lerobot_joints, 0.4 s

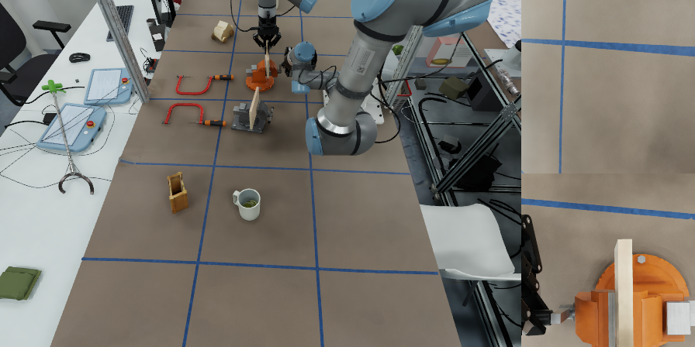R joints 34 -59 111 -103 113 -31, 402 -169 167, -1 0 -100, 99 11 -1, 10. L joints -13 -135 -79 -147 -90 87, 310 -152 105, 20 -69 -69, -7 70 -71, 18. Camera 378 1110 998, 3 -57 -82, -100 -4 0
{"right_j1.pos": 34.1, "right_j2.pos": -58.9, "right_j3.pos": 111.2, "right_j4.pos": -103.3, "right_j5.pos": 113.3, "right_j6.pos": -31.3, "right_grip.pos": 11, "left_j1.pos": -13.1, "left_j2.pos": -135.0, "left_j3.pos": -79.1, "left_j4.pos": -147.2, "left_j5.pos": -90.1, "left_j6.pos": 86.7, "left_grip.pos": 21}

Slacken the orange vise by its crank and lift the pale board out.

{"right_j1.pos": 34.0, "right_j2.pos": -58.9, "right_j3.pos": 111.2, "right_j4.pos": -103.2, "right_j5.pos": 113.2, "right_j6.pos": -31.3, "right_grip.pos": 1, "left_j1.pos": -12.8, "left_j2.pos": -131.2, "left_j3.pos": -78.2, "left_j4.pos": -151.6, "left_j5.pos": -89.8, "left_j6.pos": 86.7, "left_grip.pos": 36}
